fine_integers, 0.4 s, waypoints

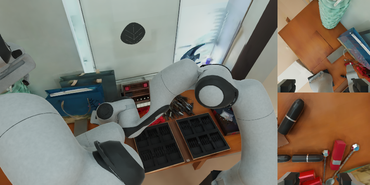R 247 311 87, 35 8 -94, 1 100 9, 50. L 102 562 507, 0 0 -100, 91 -41 0, 78. Camera -259 118 965, 65 5 -76, 8 -100 0
24692,31110,8692,296,27869,1221,5019,10232,56185,50675,-26379,-17058,6,7800

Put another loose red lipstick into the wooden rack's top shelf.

24016,36127,3756,378,27901,1452,5041,10226,56169,50690,-26383,-17055,29,7800
